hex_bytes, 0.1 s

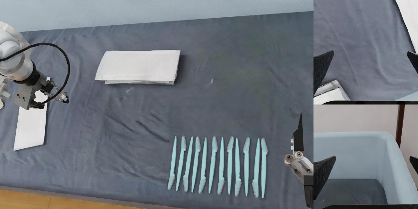R 111 485 208, 14 -3 99, 99 3 -14, 97. L -561 764 498, -12 98 14, -85 -18 49, 96. Camera 858, -27 84 46, 95 30 0

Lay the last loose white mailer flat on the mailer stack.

8008008008008008000008C28CF85F7DD8286A7000
